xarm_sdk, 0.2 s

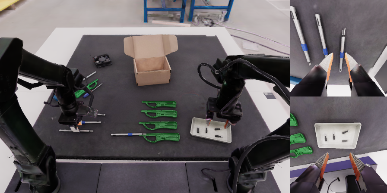R 196 -264 97, -1 0 -100, -24 -97 0, 55. L 242 262 31, 1 0 -100, -100 3 -1, 30. Camera -220 -7 623, 73 0 -69, 0 -100 -1
right.set_servo_cartesian([195.6, -263.9, 97.2, 179.7, 0.6, -13.8])
right.set_gripper_position(521)
left.set_servo_cartesian([241.7, 261.6, 30.8, -179.6, -0.1, -91.7])
left.set_gripper_position(281)

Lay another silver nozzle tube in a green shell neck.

right.set_servo_cartesian([195.5, -263.9, 97.2, 179.7, 0.6, -13.8])
right.set_gripper_position(524)
left.set_servo_cartesian([235.1, 265.7, 19.2, -180.6, 0.1, -92.4])
left.set_gripper_position(282)
